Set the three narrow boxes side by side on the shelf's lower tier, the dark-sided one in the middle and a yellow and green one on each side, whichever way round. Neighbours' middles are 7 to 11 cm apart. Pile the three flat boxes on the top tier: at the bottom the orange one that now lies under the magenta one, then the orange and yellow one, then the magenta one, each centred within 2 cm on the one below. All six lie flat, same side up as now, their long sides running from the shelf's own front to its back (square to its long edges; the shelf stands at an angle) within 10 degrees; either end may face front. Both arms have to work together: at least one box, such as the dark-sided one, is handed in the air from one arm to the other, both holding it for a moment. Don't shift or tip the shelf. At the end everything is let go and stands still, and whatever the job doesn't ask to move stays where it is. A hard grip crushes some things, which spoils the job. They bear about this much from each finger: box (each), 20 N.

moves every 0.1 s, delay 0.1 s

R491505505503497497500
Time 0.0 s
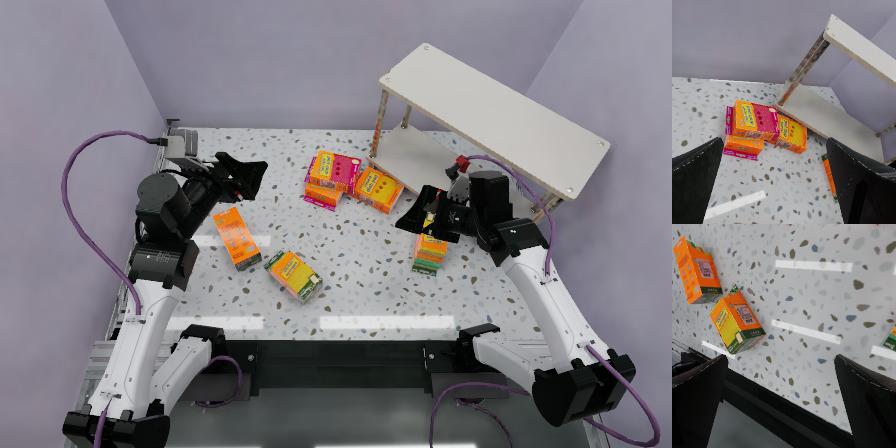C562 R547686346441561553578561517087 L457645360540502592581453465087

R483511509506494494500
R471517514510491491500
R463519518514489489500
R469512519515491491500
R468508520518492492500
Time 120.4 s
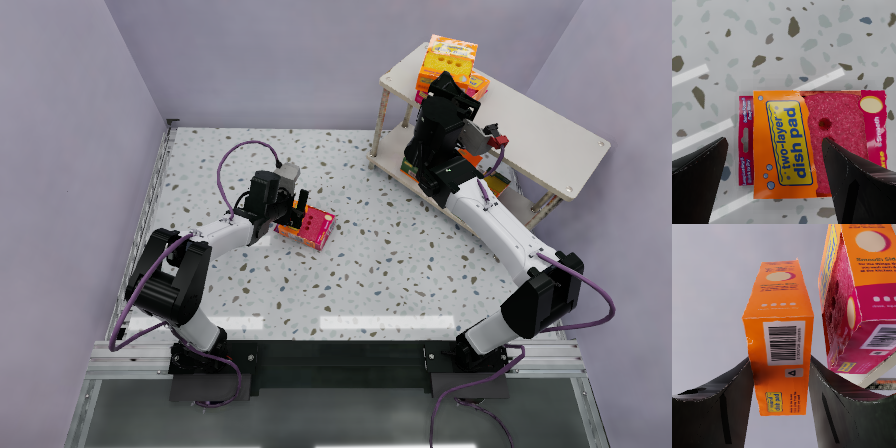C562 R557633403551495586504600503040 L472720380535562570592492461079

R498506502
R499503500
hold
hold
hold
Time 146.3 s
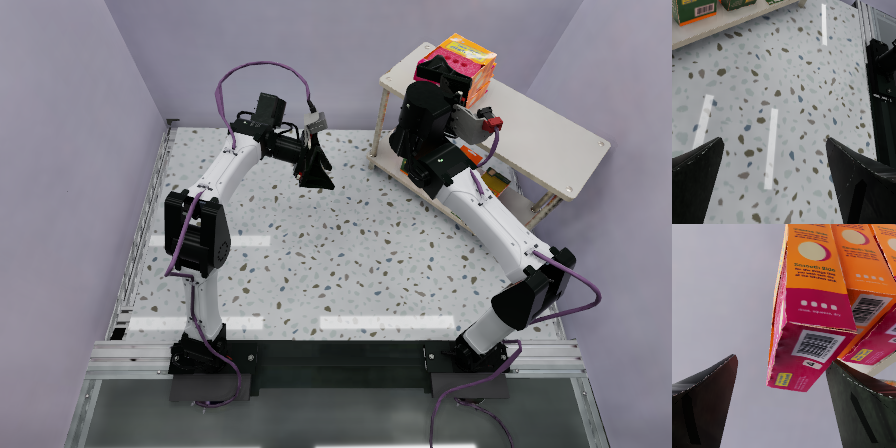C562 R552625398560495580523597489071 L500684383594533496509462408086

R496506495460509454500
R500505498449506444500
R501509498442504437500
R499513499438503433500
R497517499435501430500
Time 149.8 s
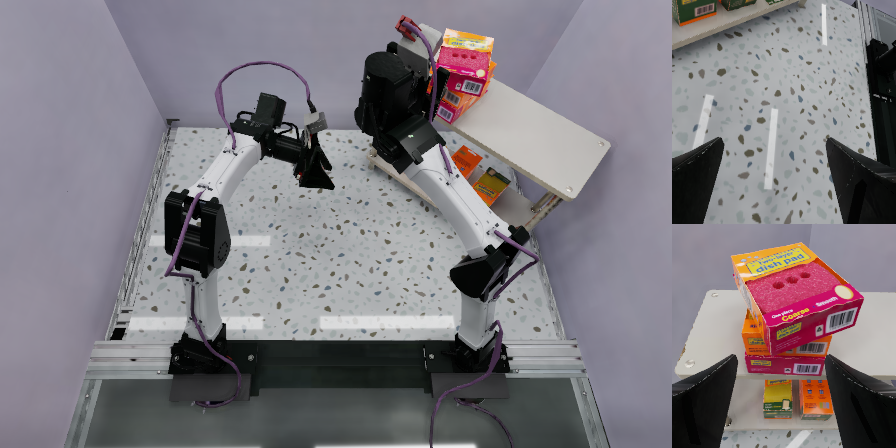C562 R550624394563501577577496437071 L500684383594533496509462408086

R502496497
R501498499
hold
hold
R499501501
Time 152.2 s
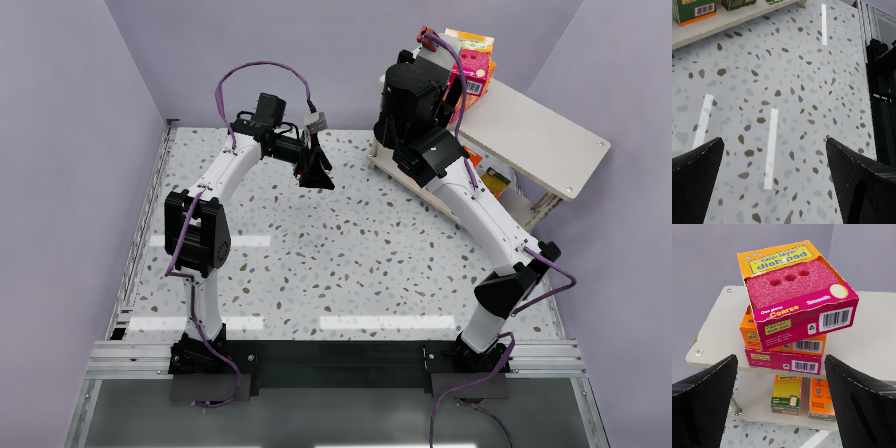C562 R553624390548502588588507452071 L500684383594533496509462408086

R501508509512479521500
R500507512511479521500
R499506512510480521500
R496504510508483518500
R495503507507483517500
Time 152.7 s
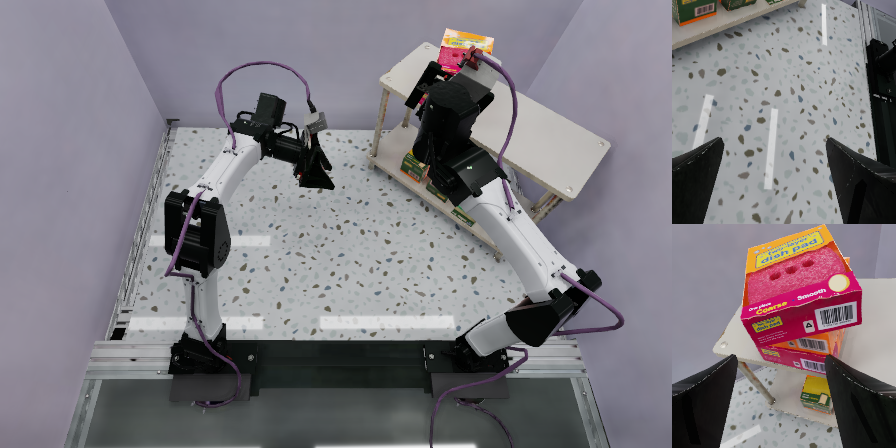C562 R557628391528502596592527473071 L500684383594533496509462408086

R494503505506484516500
R497505503506485516500
R497503503510489533500
R495500504513493550500
R495497506515497565500
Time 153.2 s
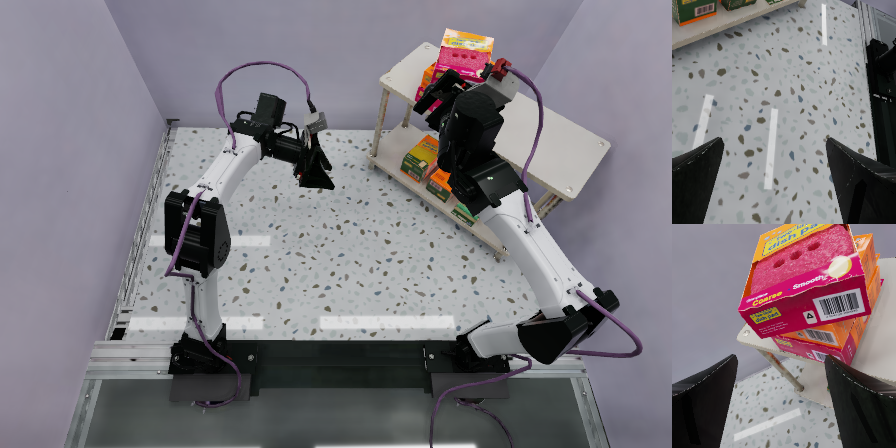C562 R557630390514503599585550487071 L500684383594533496509462408086

R495495507516499573500
R496495507517500577500
R498494506517500579500
R499491505514500560500
R501488505511501540500
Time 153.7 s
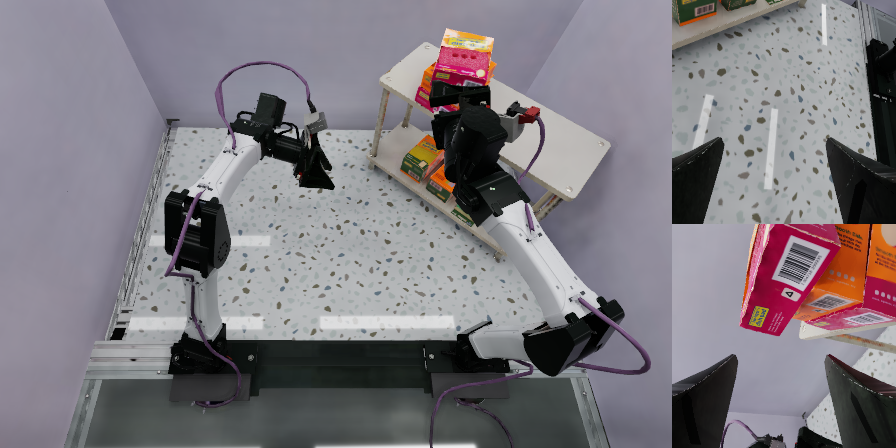C562 R553632391514502599523597495071 L500684383594533496509462408086

R502487504509501523500
R503490504507501513500
R503493503506501508500
R504495503505501506500
R503497503504501504500
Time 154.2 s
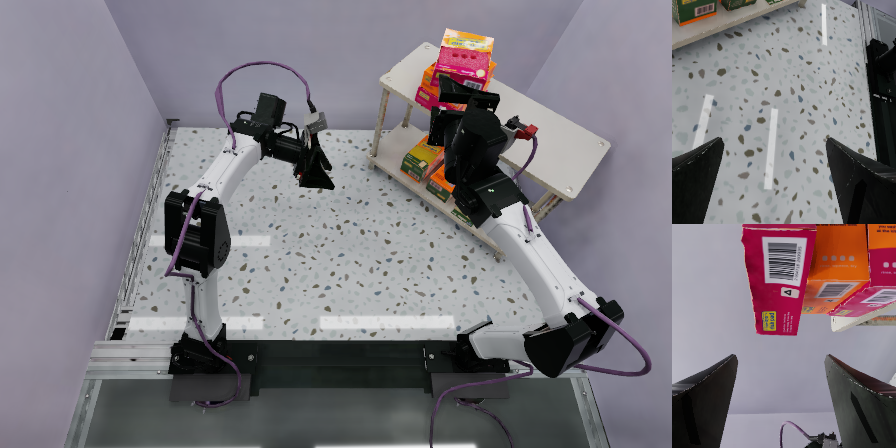C562 R552629392515499599505600501071 L500684383594533496509462408086

R503497502502500502500
R501498501
hold
hold
hold
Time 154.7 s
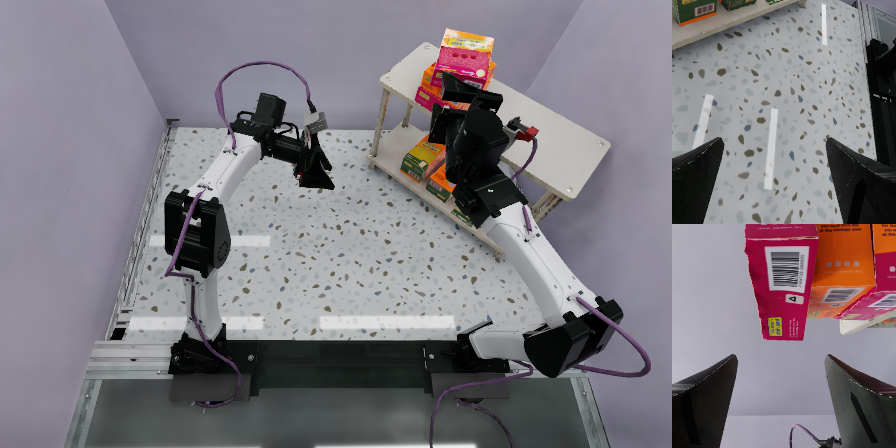C562 R553628393515497599502600503071 L500684383594533496509462408086

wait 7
R501502510
R501502518500499499500
R501502520
R498500523500498499500
R496495521501497500500
R497489518503497501500
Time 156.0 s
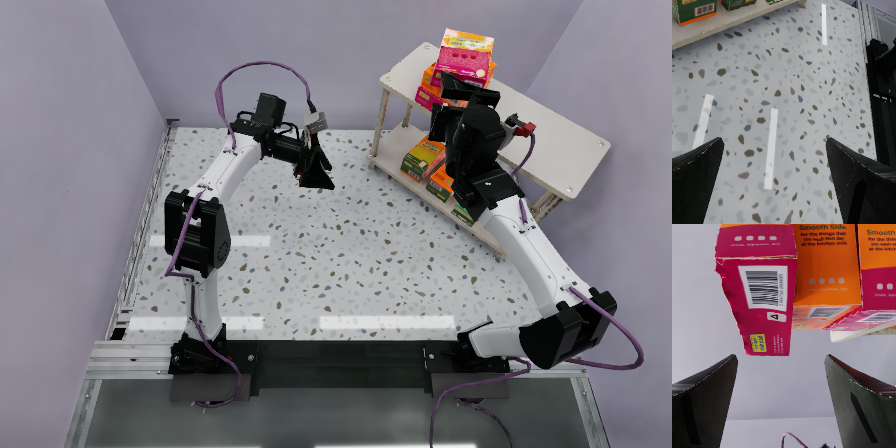C562 R554631398514500599503600500071 L500684383594533496509462408086

R499490515503498501500
R498492513
R498492513
R498490514503499501500
R500490514503500501500
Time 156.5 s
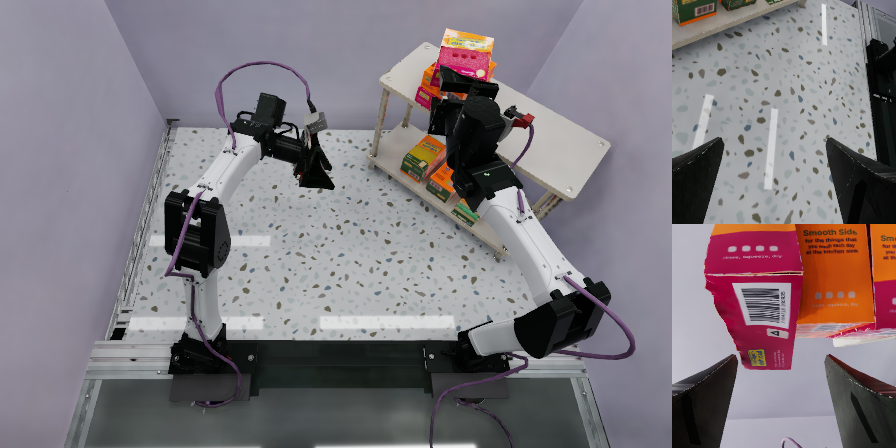C562 R554631402512500599503600500071 L500684383594533496509462408086

R500490513503500501500
R499490509503500501500
R498491507503500501500
R498491505503500501500
R499491505503500501500
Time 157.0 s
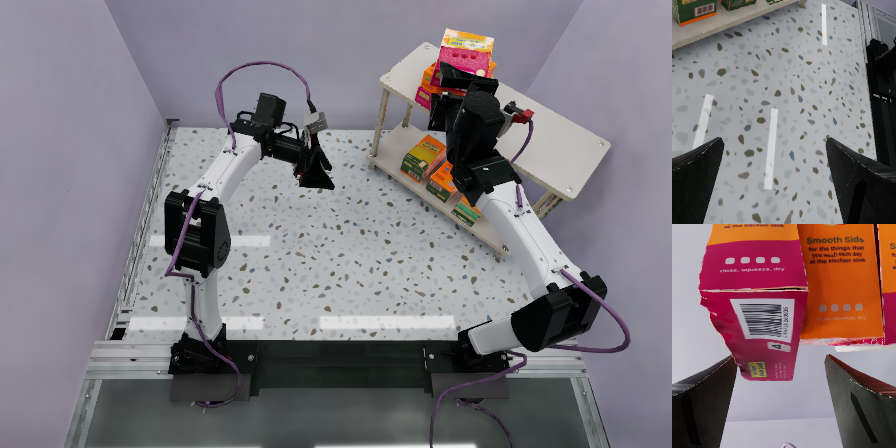C562 R554631404512500599503600500071 L500684383594533496509462408086

R499491505503500501500
R499491505503500501500
R499492505503500501500
R500494503
R500497502
hold
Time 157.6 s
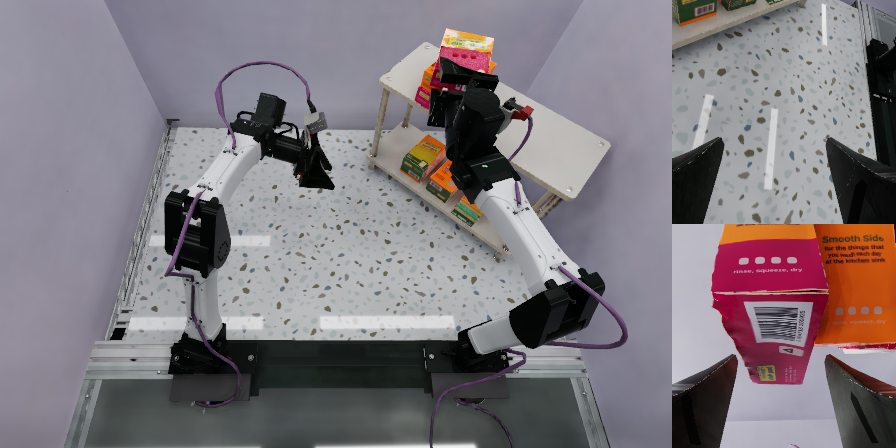C562 R554629405512498599502600502071 L500684383594533496509462408086

hold
hold
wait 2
R500501500500500499495
R500501500500500499495
R500501500500500499495
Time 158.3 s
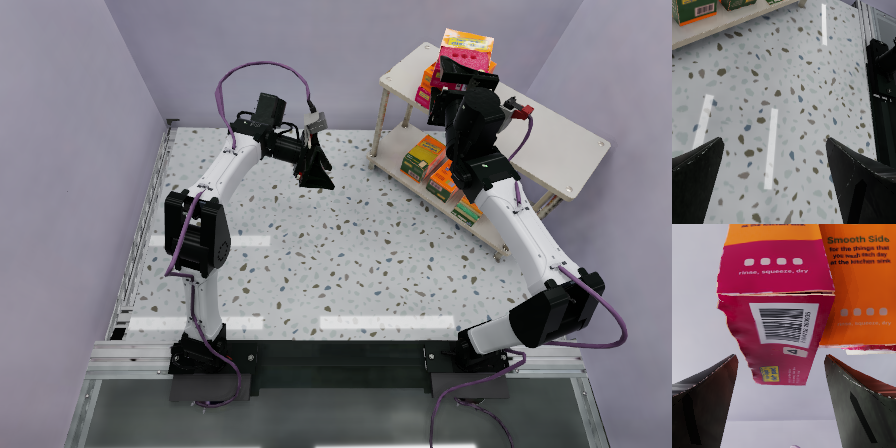C562 R554629405512497599502600503067 L500684383594533496509462408086

R500501500500500500491
R500501500499500500495
R500502500499500500491
R500502500499500500491
R500501500499500500495
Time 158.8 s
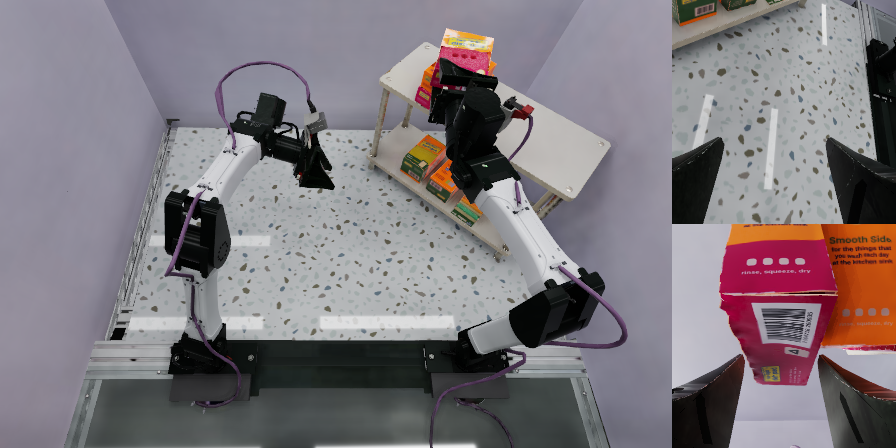C562 R554628405512497599502600503054 L500684383594533496509462408086

R500501500499500500491
R500501500499500500491
R500502500499500500495
R500503500499500500491
R500503500499500500491
